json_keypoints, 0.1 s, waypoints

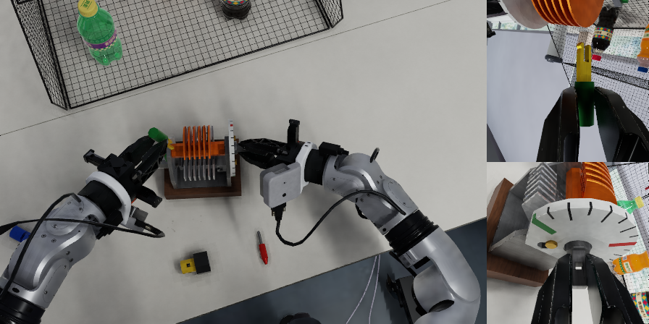R 369 -30 113, 49 82 -31, 62 -7 78, 10. L 367 91 200, 69 -65 -33, 60 76 -23, 14. Camera 87 22 917, 31 -5 -95, -17 -99 0
{"right": {"points": [310.6, -127.7, 151.0, 359.6, -28.7, 101.6, 378.4, -31.0, 125.0]}, "left": {"points": [284.8, 168.3, 239.7, 377.3, 103.6, 195.7, 356.9, 77.9, 203.6]}}

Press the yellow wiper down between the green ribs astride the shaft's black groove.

{"right": {"points": [311.0, -128.1, 150.5, 362.8, -29.1, 105.6, 375.3, -30.6, 121.1]}, "left": {"points": [307.8, 172.8, 244.8, 387.0, 100.5, 190.1, 372.4, 86.8, 190.8]}}
